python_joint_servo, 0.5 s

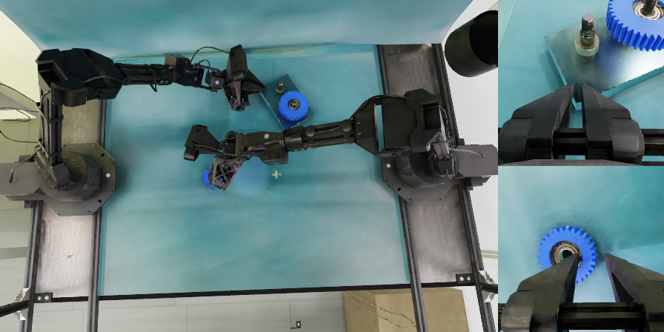R joints -3 35 -4 4 37 14, 21 86 29, -1 38 -93, 94 -32 -14, 26. L joints 36 34 15 64 -31 -43, 253 -46 38, 5 -86 -50, -100 -6 0, 6. Camera -158 9 884, 20 -1 -98, -4 -100 0
right.servo_j([-0.058, 0.611, -0.075, 0.071, 0.645, 0.247])
right.gripper.move(0.026)
left.servo_j([0.622, 0.599, 0.257, 1.121, -0.548, -0.747])
left.gripper.move(0.006)

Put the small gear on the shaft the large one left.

right.servo_j([-0.057, 0.617, -0.077, 0.070, 0.641, 0.250])
right.gripper.move(0.000)
left.servo_j([0.613, 0.607, 0.264, 1.132, -0.534, -0.758])
left.gripper.move(0.005)
